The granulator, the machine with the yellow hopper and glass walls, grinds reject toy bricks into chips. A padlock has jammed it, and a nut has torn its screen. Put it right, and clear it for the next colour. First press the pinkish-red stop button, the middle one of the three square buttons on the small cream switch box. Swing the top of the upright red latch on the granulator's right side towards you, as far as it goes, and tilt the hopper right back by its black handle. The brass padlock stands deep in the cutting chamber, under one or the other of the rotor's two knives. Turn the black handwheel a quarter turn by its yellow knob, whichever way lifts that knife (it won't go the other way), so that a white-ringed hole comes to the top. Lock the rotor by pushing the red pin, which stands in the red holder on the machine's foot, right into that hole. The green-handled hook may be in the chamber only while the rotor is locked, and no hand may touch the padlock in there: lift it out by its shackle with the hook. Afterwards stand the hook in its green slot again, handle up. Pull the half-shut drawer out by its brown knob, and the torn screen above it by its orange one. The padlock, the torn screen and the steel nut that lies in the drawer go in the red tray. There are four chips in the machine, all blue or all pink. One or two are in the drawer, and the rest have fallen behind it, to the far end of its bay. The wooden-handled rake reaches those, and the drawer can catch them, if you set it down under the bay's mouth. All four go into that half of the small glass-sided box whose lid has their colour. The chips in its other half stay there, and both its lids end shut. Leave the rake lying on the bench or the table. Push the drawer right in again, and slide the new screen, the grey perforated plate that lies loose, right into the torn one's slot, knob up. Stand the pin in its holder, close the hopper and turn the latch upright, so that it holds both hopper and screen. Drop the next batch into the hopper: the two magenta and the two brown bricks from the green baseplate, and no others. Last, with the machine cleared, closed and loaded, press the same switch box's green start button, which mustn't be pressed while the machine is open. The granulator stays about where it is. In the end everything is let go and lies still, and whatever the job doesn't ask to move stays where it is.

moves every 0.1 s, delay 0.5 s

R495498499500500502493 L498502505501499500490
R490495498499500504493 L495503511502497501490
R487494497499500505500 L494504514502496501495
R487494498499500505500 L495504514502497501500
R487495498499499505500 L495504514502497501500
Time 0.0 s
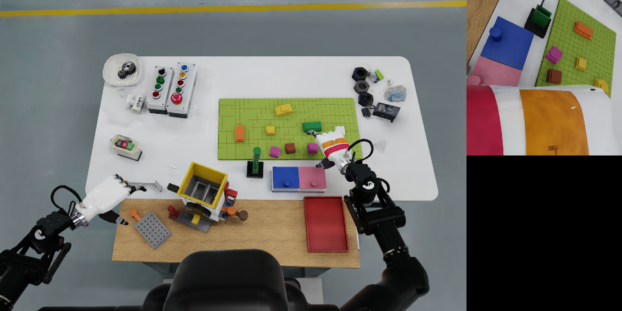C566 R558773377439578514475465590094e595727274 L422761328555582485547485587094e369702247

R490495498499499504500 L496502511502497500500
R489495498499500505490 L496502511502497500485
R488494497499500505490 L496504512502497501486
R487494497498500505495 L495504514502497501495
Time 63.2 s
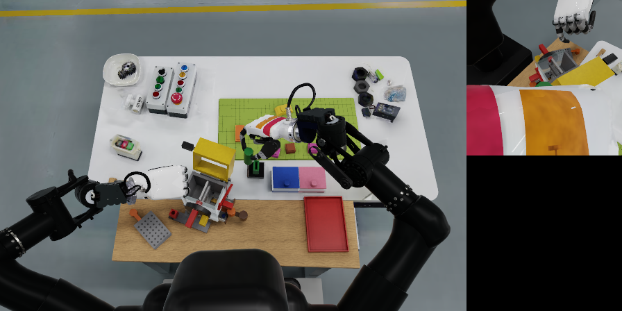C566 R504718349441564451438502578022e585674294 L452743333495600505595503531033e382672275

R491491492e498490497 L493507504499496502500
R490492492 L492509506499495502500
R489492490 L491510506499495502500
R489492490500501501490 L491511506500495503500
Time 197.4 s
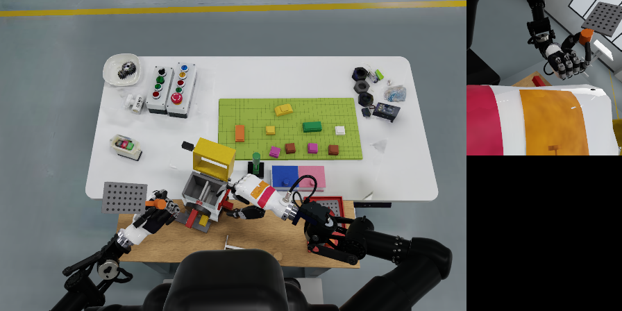C566 R486738321411527462454447572050e599708283 L449725318528404502560519578023e382737240

R475488505500495511500
R474488507500495512500
R476489507500496510500
R484492504500498506500
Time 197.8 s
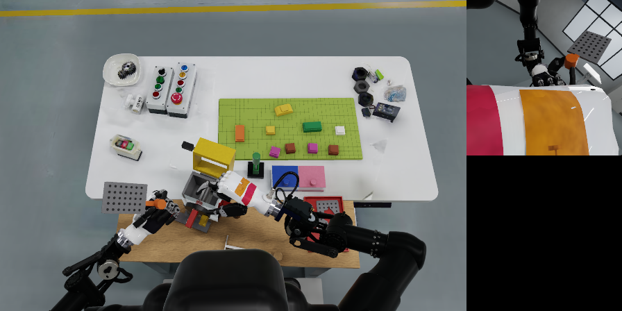C566 R474731321411511455458438567050e590717288 L449725318528404502560519578023e382737240

R487494499500499504500
R488495497e489508499
R489496496
R492497498499500501500
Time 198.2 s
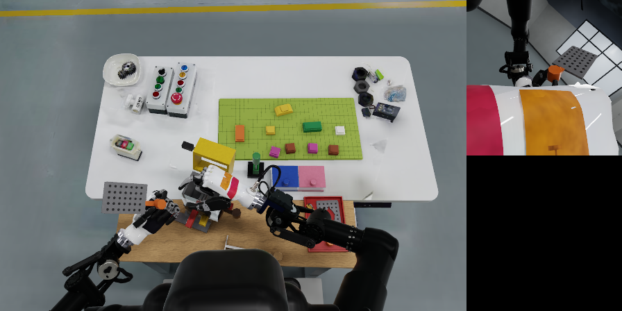C566 R464727323414498449464432563050e579725292 L449725318528404502560519578023e382737240

R493497497
R494497498500500501500
R494497498
R494497498501499501500
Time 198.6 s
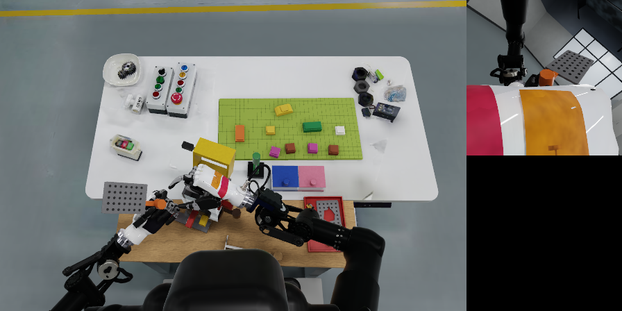C566 R458725322415494447466430563050e573728293 L449725318528404502560519578023e382737240

R494498498
R497498499
hold
R500499501
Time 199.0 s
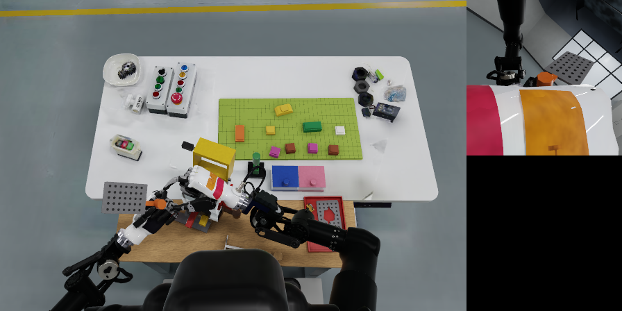C566 R455724321415492447467430563050e571730293 L449725318528404502560519578023e382737240

hold
R500498501
hold
hold
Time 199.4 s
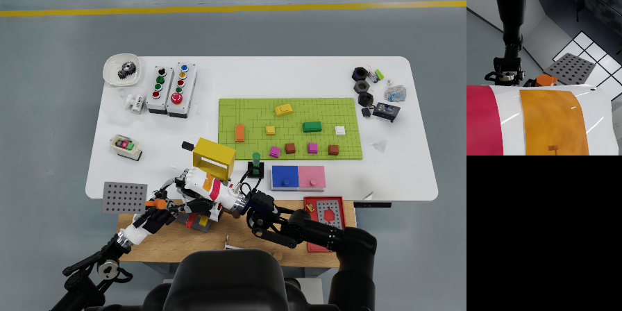C566 R454724320416492446467430563050e569730293 L449725318528404502560519578023e382737240

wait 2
R497500498
R494499496
R493499494
R495499495
R496500496
R495499495
